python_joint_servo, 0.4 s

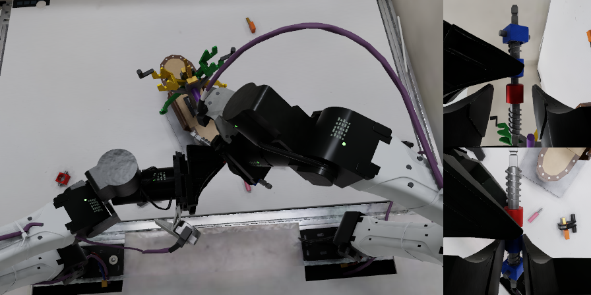R joints 58 70 75 -59 -1 8, 144 -59 226, 29 51 -81, 79 -61 -10, 21. L joints -58 62 28 25 29 94, 151 -35 226, 5 -99 -14, -1 14 -99, 51. Camera -30 -28 804, 33 -1 -94, -7 -100 -1
right.servo_j([1.007, 1.226, 1.309, -1.027, -0.024, 0.139])
right.gripper.move(0.021)
left.servo_j([-1.009, 1.082, 0.481, 0.441, 0.500, 1.643])
left.gripper.move(0.051)

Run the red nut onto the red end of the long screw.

right.servo_j([1.009, 1.226, 1.307, -1.027, -0.024, 0.140])
right.gripper.move(0.000)
left.servo_j([-0.987, 1.028, 0.470, 0.371, 0.523, 1.653])
left.gripper.move(0.054)
